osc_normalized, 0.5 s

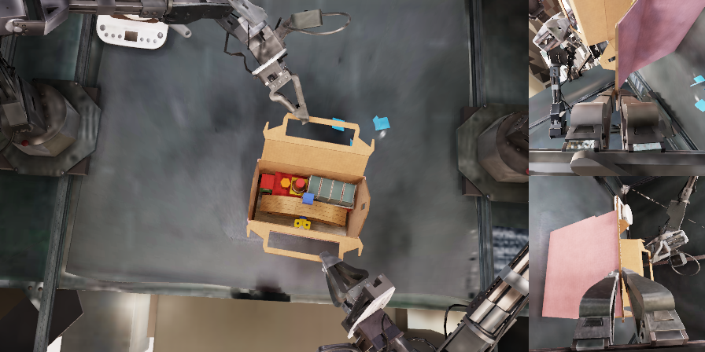R -242 -82 206, 71 63 -31, 45 -6 89, 1. L -6 -38 206, -68 -65 -33, 48 -6 -87, 2. Camera -259 20 928, 20 0 -98, 6 -100 1

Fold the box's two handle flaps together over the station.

[0.200, -0.014, 0.016, 0.052, 0.465, -0.005, 1.00, -0.292, 0.029, 0.123, -0.048, -0.431, 0.002, 1.00]
